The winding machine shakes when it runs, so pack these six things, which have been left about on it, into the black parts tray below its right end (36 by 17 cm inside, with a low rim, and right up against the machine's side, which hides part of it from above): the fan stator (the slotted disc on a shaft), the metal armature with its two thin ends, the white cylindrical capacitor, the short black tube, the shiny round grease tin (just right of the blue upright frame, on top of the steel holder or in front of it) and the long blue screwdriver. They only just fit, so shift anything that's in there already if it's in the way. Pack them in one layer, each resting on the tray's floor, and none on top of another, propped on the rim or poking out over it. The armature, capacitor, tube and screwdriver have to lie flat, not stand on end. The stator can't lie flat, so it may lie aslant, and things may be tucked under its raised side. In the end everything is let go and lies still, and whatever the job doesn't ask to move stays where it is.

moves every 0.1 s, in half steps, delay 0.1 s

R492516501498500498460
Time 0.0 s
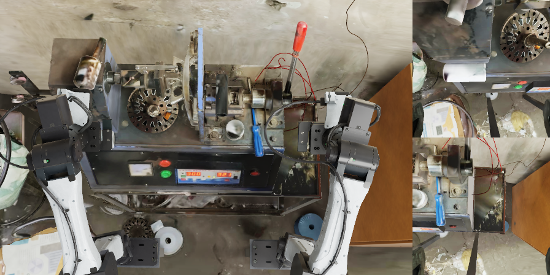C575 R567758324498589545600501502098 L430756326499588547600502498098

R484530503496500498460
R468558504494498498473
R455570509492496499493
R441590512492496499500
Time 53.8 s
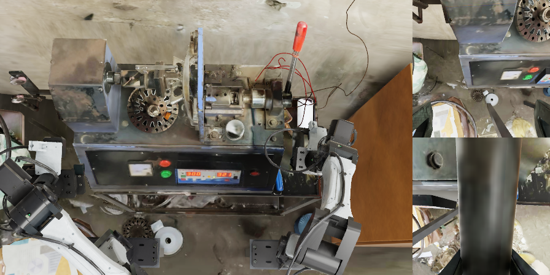C575 R565823316470594515595531495033 L416764304502583556600498498083

R596628532511482491490
R583634544511482489490
R576636553511484487490
R557640568513484485490
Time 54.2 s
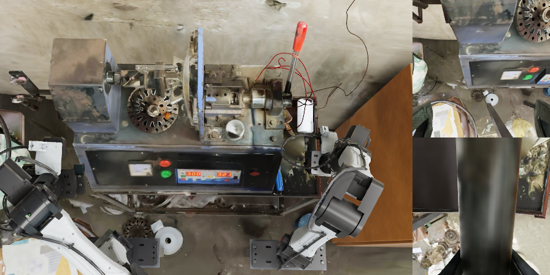C575 R578846319470595511595530500033 L416764304502583556600498498083

R539642574513486483490
R507636574511484483490
R479628574511484481490
R456608567511484483490
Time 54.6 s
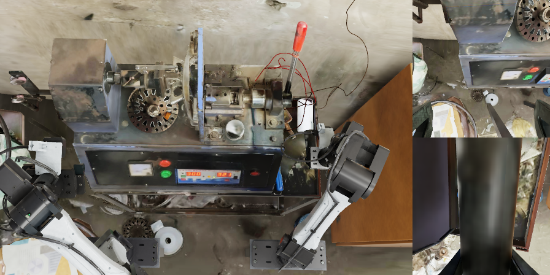C575 R583871329475596510597524507033 L416764304502583556600498498083

R452596555511488483490
R463578541509494487490
R472568532507498489490
R483554521506502494490
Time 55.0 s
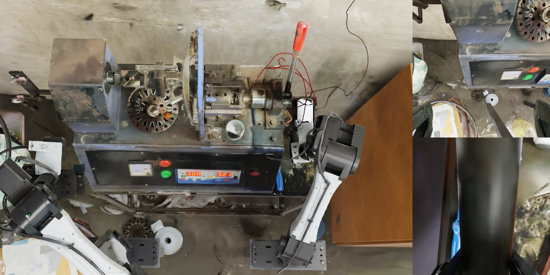C575 R574887336481598511597517517033 L416764304502583556600498498083

R493542511504502496490
R496524502
R500512496
R498504494
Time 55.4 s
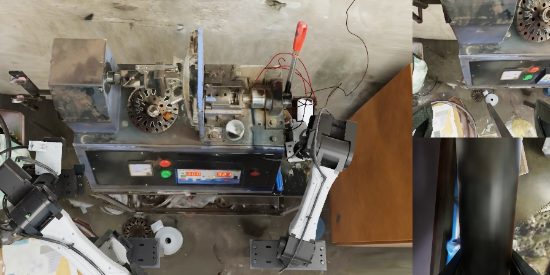C575 R573893339484598513598514517033 L416764304502583556600498498083

R495504492
R495504490
R495504488
R493504486
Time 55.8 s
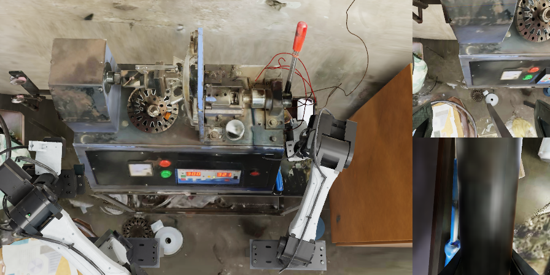C575 R574893340484598514598513517033 L416764304502583556600498498083

R493504486
R493504486
R493504486
R493504486
R495504486
R495504486
R495504488
R495504488
R495504488
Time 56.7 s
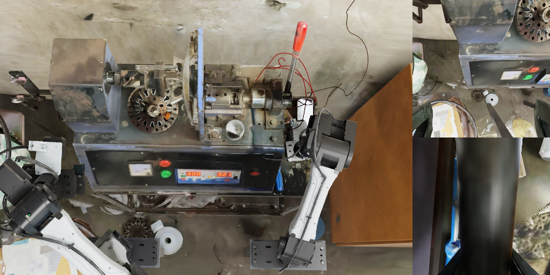C575 R573893340484598514598513517034 L416764304502583556600498498083

R495502492
R498502494
R498500496
R498500496
R498500496
R498500496
R498500496
R498500496
R498500496
hold
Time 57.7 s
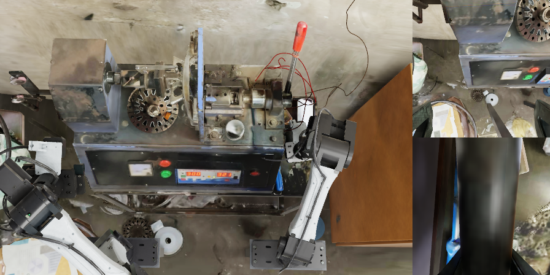C575 R573893339484598513598514517034 L416764304502583556600498498083

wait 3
R498508504500500498490
R497516508500502496490
R493528511
R495534514500502494490
